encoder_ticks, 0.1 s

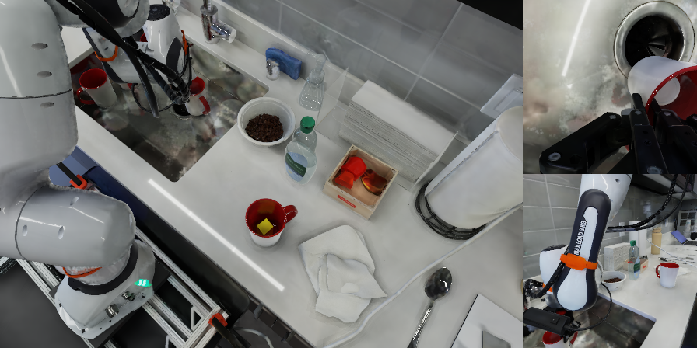R joints 32 39 1 -124 -6 167 103, 469 312 -68, 7 4 -100, 90 42 8, 7. Camera 82 -335 822, 34 29 -90, 66 -75 1
2412,2492,2058,640,1979,3952,3217,7

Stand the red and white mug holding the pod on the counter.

2381,2320,2084,529,1986,3885,3161,0
